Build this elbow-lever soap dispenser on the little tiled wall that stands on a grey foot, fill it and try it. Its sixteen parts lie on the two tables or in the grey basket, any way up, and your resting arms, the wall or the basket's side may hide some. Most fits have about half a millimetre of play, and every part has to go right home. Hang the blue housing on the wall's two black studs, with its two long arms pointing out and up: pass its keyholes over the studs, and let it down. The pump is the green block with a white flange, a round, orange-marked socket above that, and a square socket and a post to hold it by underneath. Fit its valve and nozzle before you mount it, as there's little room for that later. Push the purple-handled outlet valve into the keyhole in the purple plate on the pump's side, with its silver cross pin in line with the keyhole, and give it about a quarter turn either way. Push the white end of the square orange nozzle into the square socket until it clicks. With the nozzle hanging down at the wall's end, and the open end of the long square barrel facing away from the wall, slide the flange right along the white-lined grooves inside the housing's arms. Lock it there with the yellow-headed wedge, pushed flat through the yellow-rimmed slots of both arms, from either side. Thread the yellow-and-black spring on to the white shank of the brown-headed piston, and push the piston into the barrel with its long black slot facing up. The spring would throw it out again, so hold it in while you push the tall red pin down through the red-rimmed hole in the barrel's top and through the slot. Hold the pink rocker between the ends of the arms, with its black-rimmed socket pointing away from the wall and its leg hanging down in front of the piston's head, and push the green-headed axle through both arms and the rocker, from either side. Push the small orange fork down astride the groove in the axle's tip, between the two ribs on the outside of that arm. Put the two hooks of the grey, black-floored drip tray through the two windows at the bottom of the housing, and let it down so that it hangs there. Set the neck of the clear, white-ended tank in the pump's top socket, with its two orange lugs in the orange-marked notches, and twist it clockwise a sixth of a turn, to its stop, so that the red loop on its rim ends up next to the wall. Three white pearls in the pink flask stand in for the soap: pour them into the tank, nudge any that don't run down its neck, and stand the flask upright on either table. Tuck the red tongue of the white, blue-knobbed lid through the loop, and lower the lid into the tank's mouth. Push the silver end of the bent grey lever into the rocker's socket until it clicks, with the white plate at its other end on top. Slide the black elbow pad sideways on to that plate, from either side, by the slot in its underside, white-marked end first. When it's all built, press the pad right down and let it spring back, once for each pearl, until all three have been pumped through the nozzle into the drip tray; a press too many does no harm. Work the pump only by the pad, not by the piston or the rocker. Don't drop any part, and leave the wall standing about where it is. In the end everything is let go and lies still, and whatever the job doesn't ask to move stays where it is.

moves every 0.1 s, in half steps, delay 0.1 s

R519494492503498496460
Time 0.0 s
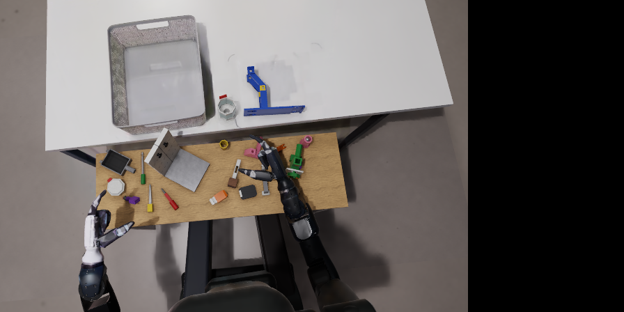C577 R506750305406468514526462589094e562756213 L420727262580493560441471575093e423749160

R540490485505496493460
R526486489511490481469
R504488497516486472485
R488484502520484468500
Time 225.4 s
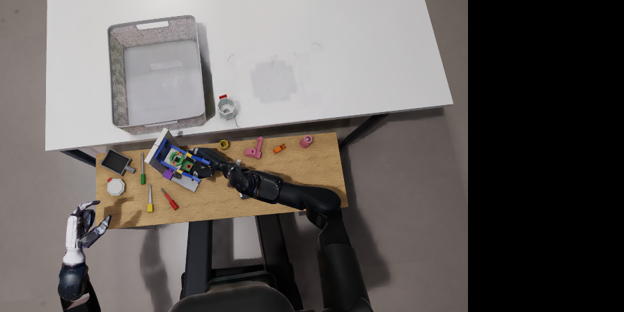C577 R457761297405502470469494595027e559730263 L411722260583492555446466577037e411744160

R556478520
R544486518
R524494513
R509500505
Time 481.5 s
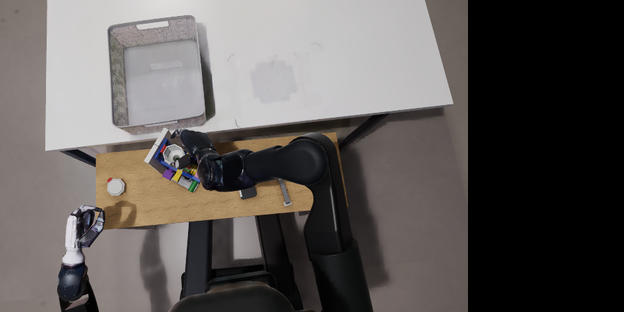C577 R455723300411545491494509599069e532651279 L411722260583493555446466577000e409742159

hold
R502502498
R502502498
hold
hold
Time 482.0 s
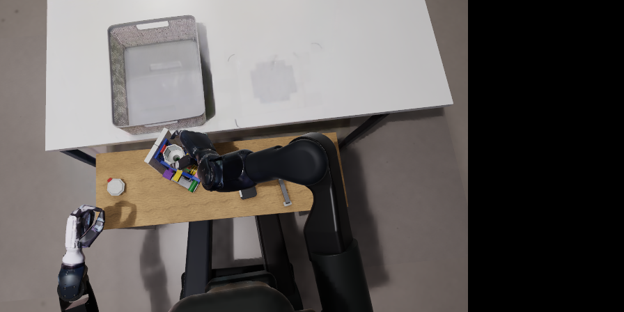C577 R455723300411545490493509599069e532651279 L411722260583493555446466577000e409742159

hold
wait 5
R506478499498498502470
R514454498497496504470
R491446493496490516489
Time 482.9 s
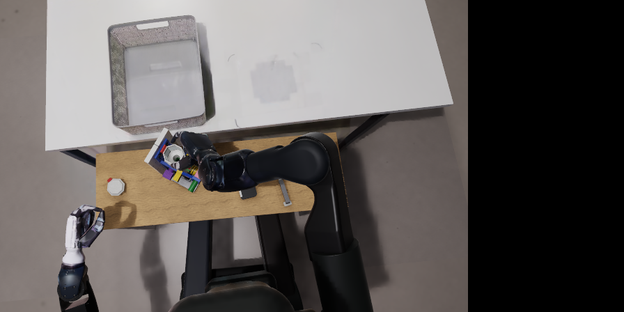C577 R456722299411544488492511599052e533650279 L411722260583493555446466577000e409742159

R464452485495484525500e507480495
R473478488494490517500e493484493
R468472484496486518500
R449456475496480528500
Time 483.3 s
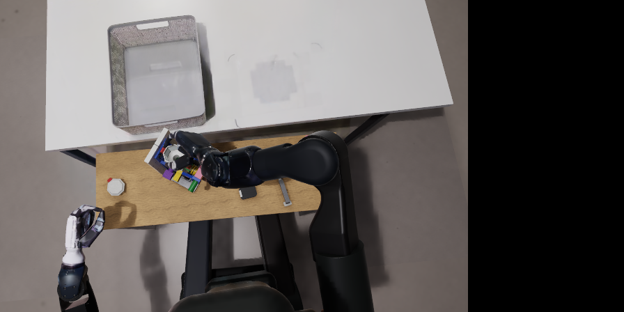C577 R451715296408532478481514597044e536647278 L411722260583493555446466577000e409742159

R454454480496480532500
R466460483494482531500
R477454493495482534500
R482448500497484534500
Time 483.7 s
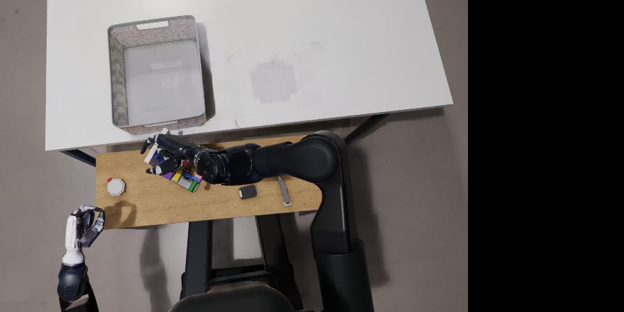C577 R440702289409507459460508591044e538651280 L411722260583493555446466577000e409742159

R496448512499488534500
R506446517503488535500e546554520
R522448533505490535500e558564520
R540460550506496533500
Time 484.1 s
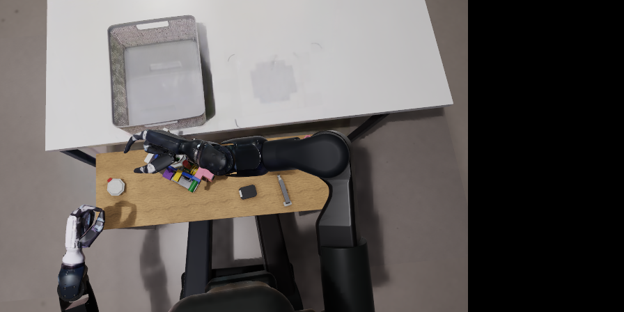C577 R438687288417485447447491585044e544658282 L411722260583493555446466577000e409742159

R556482564509504525500
R560482563511506524500e567566509
R558484560511506520500e566570507
R568518568507512511500
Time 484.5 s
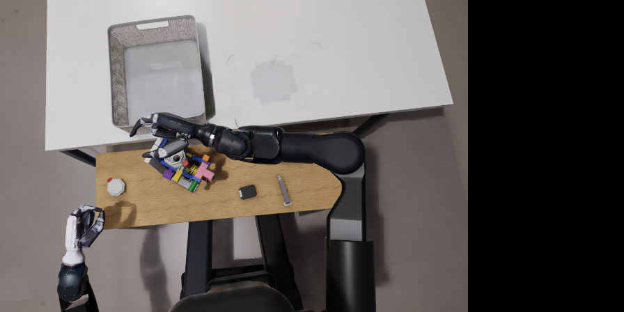C577 R447678296421475443450473582044e554667284 L411722260583493555446466577000e409742159

R572534568507514507500
R568520562509512507500
R548514545505510505500e543554494
R549520541506510501500e545560492
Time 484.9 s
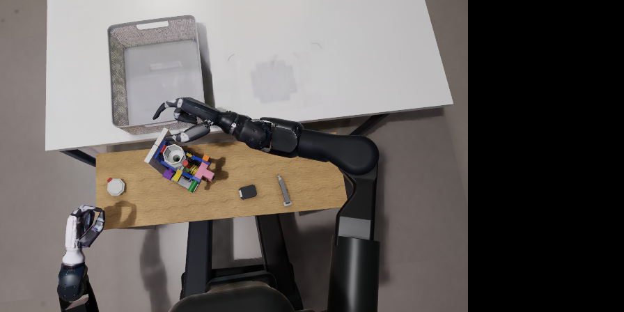C577 R458680306419475446457464582044e563675284 L411722260583493555446466577000e409742159

R558550546503512496500
R567560555503516494500
R551530541504512499500
R548526535503512496500e536548485
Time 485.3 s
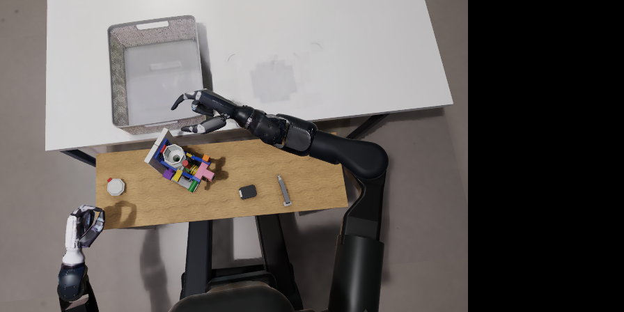C577 R468688313416479451461461584044e571683282 L411722260583493555446466577000e409742159

R554534536505512495500e541556481
R565566543499516492500
R550562533495512491500
R548540531499512494500
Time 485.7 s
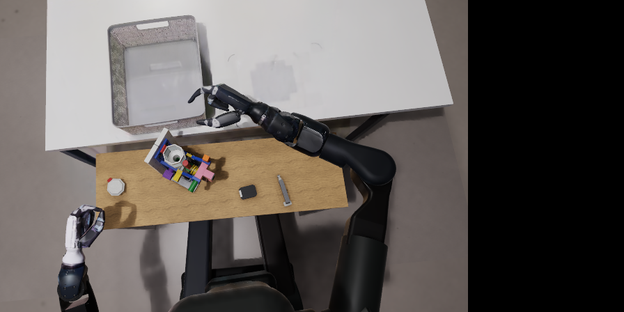C577 R476694319412483456465460585044e577690280 L411722260583493555446466577000e409742159

R553536529503512494500e531540480
R560544534503514492500e535548477
R549558527495512491500
R547564523493510489500
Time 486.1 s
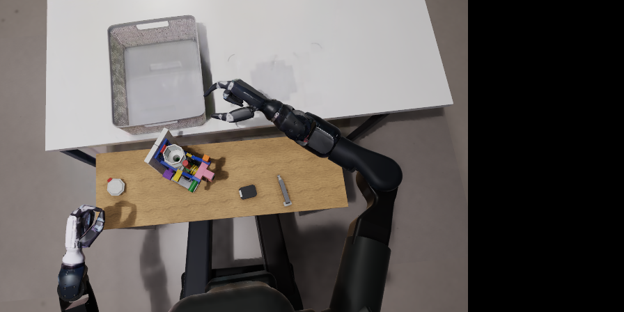C577 R485699324409487461469459586044e582695277 L411722260583493555446466577000e409742159

R553552523499510490500
R561550528499514490500e531530476
R548538521499512492500e523532479
R546554514493510489500
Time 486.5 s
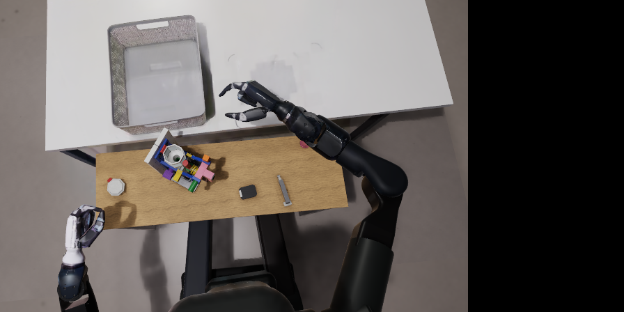C577 R493705328406493467472458587044e586699274 L411722260583493555446466577000e409742159

R555564513494510487500
R562558520496512487500
R550542519497512492500e521524479
R547540512497510492500e521526477
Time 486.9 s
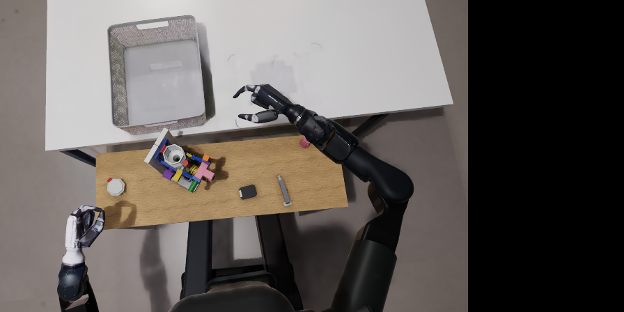C577 R502714330404499472475462589044e591702270 L411722260583493555446466577000e409742159

R552560507491510489500
R562570506492512485500
R549548511495510489500
R551542509495510489500
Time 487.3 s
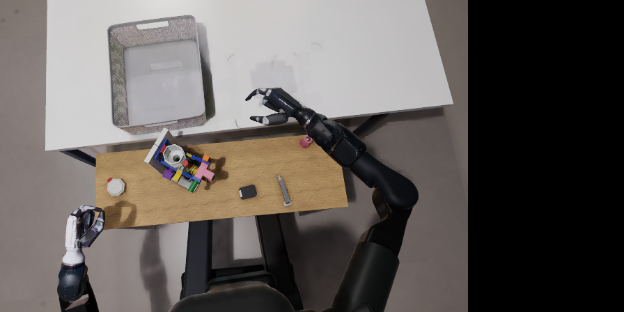C577 R509723331403505476476466591044e594704267 L411722260583493555446466577000e409742159

R555548507493510489500e522520475
R564556505494512487500e524522471
R548554500491510489500
R549554497489508488500
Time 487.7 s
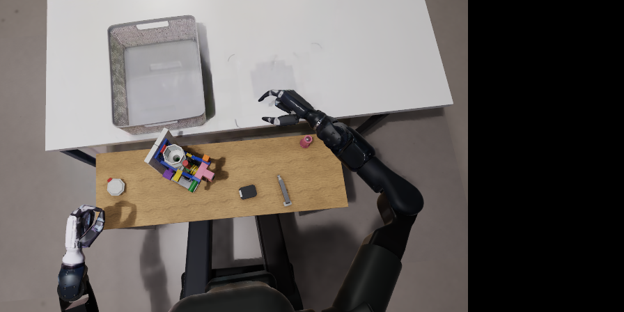C577 R519732332402512482479471593044e598706263 L411722260583493555446466577000e409742159

R555550499491510489500
R564554501492512487500
R550544501493510489500
R551542497493508489500e515516476
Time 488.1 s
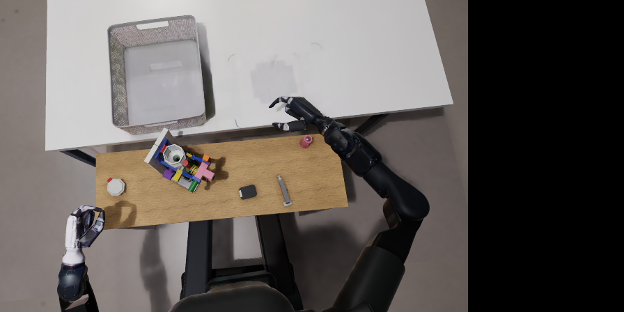C577 R528740331403518486482477595044e601708260 L411722260583493555446466577000e409742159

R555546493491508489500e518516474
R562566486487512488500
R550554489489508488500
R550544491491508491500
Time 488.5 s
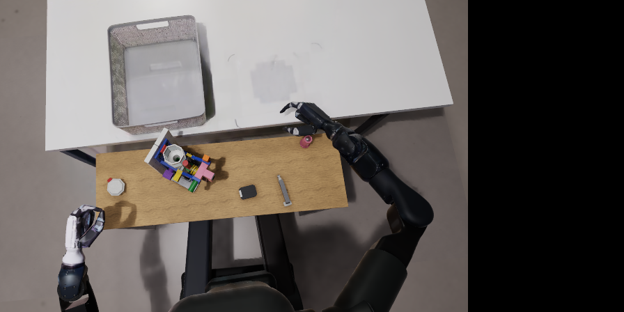C577 R537748330403524489484483597044e604709256 L411722260583493555446466577000e409742159

R556546487491510489500
R565552485490510487500
R550542489491508491500
R550538487491508491500
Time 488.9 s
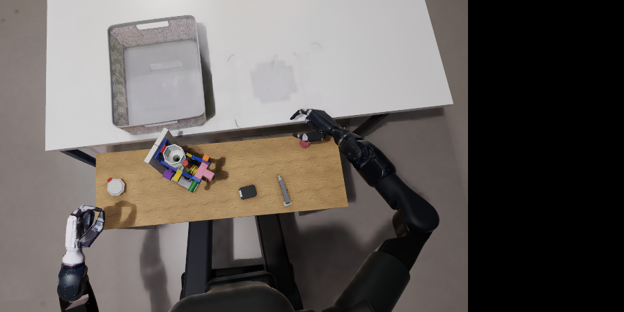C577 R544755328405529492488487598044e607709253 L411722260583493555446466577000e409742159

R551542481489508490500
R553544481489508488500
R538530489493506493500
R530524490495504495500e506512485
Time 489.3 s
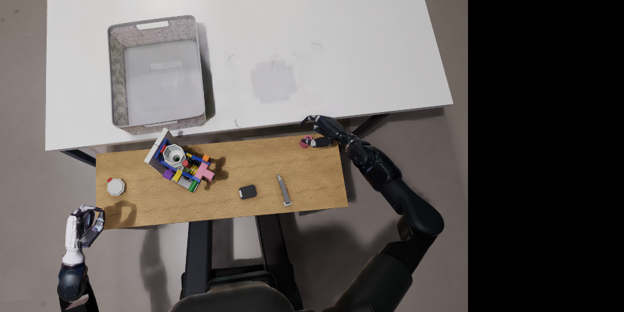C577 R553762325406534494491494599044e610710250 L411722260583493555446466577000e409742159

R528524490493504495500e504514484
R526532485491506495500
R520532485493504495500
R513524492
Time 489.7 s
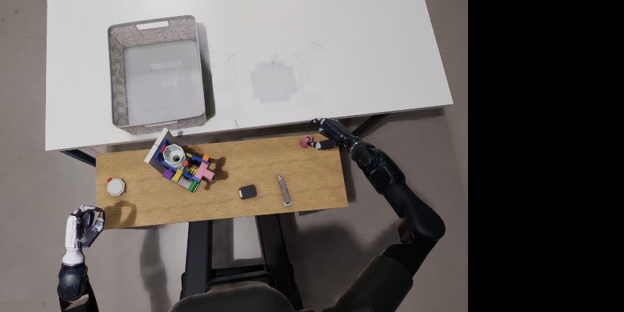C577 R557765323407536494493497600044e610711248 L411722260583493555446466577000e409742159

R508520497
R504520499
R500520498
R500520498
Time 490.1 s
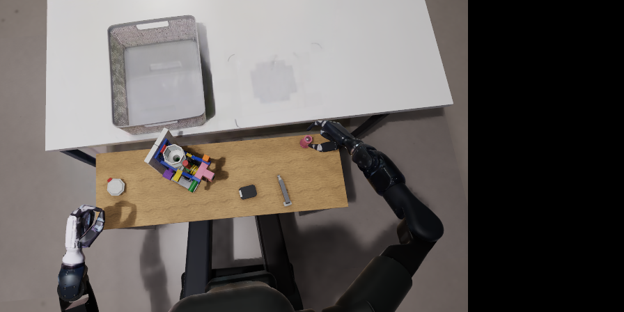C577 R558769323407537495493498600044e610712248 L411722260583493555446466577000e409742159

R500518498
R500512498
R500506500
hold
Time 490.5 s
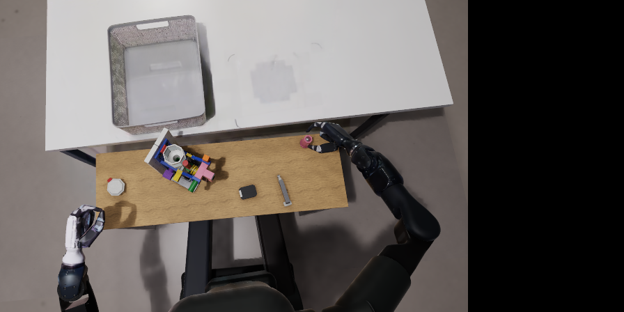C577 R558770323407537494493498600044e609714248 L411722260583493555446466577000e409742159

hold
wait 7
R500512500
R500522498
R496528497
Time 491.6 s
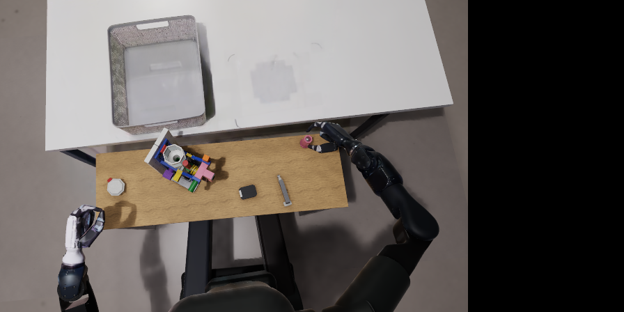C577 R559772323407537495493498600044e608715248 L411722260583493555446466577000e409742159

R494524497
R494516499
R496514499
R498514500498500500500
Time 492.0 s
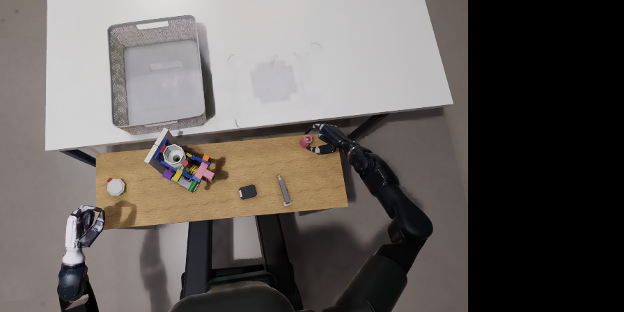C577 R558776323407537495494498600044e606717249 L411722260583493555446466577000e409742159

R498516498
R498516498e488518496
R496510499e491516495
R495510493
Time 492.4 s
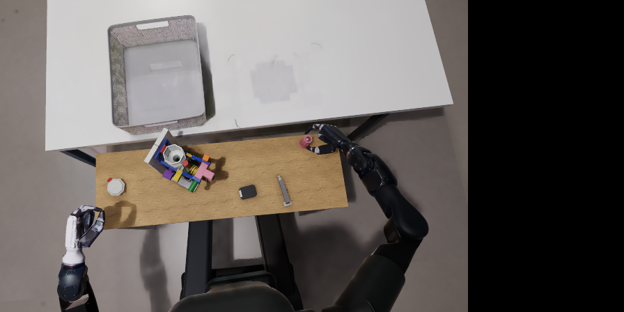C577 R559778324407537495494498600044e605719249 L411722260583493555446466577000e409742159

R497508494
R499502496
hold
hold
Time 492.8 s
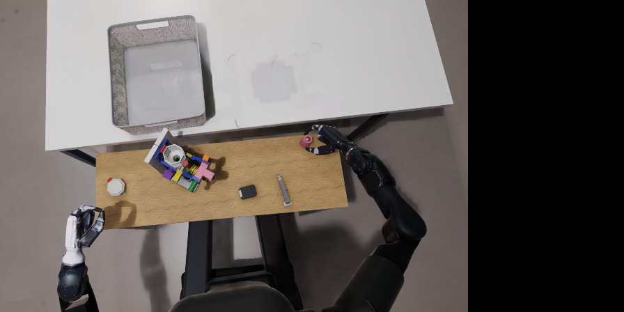C577 R558779322407537494494499600044e604720248 L411722260583493555446466577000e409742159

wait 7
R502500500500500500460
R502500500500500500460
R500500500500500500481
R500500502500500500481
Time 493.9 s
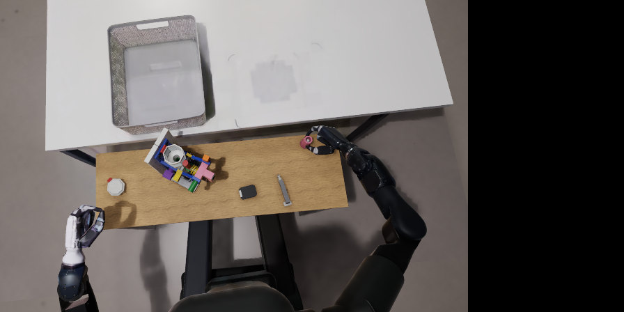C577 R558779322407537494493499600025e604720248 L411722260583493555446466577000e409742159

R500500502500500500481
R497474504
R497452504
R475446505504490501490
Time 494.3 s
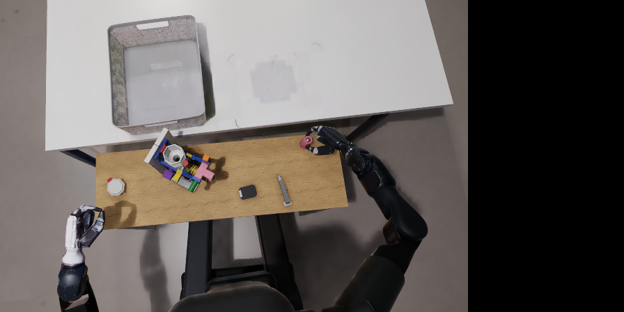C577 R557776322407537493493501600025e605718249 L411722260583493555446466577000e409742159

R455450508506480499490
R440454510508478497490
R428456510510478497490
R422460508510476497490
